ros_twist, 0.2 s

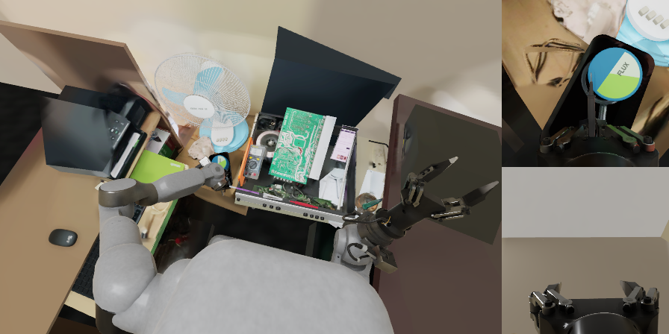R 333 -345 620, 43 -33 84, -18 -94 -28, 88. L 479 235 -195, 29 6 -95, 74 -65 18, 10. Camera 100 -7 1028, 36 8 -93, 23 -97 0

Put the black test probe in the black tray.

right_twist: {linear: {x: 0.000, y: 0.000, z: 0.000}, angular: {x: 0.00, y: 0.00, z: 0.00}}
right_gripper: {position: 0.088}
left_twist: {linear: {x: -0.002, y: 0.002, z: -0.039}, angular: {x: 0.00, y: 0.00, z: 0.00}}
left_gripper: {position: 0.000}
